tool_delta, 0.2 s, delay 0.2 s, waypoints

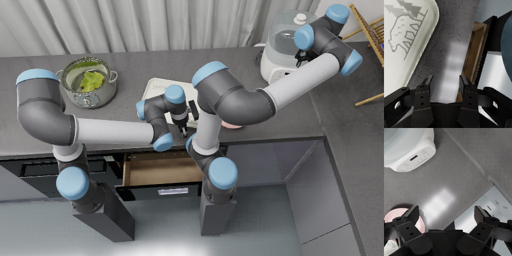R 495 905 817, 1 100 0, 76 0 -66, 85. L -41 1138 655, 9 100 -1, 28 -4 -96, 39. Camera 1917, 0 86 51, 100 0 0

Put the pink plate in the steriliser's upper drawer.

R500500500500500500500 L643387493468499483490
